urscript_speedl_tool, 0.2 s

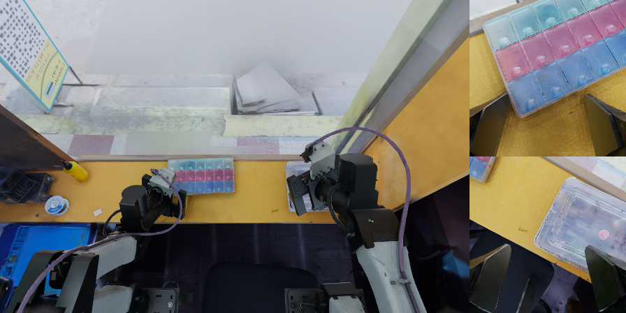R 175 662 239, -33 68 65, 89 0 46, 87. L -200 815 278, 35 50 79, 91 -1 -41, 87. Camera 844, -1 90 44, 100 1 0

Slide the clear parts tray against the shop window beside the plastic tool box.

speedl(in_tool([0.000, 0.000, 0.000, 0.00, 0.00, 0.00]), a=5) # right
rq_move(0) # right
speedl(in_tool([0.013, 0.093, 0.043, 0.04, -0.03, -0.02]), a=5) # left
rq_move(1) # left
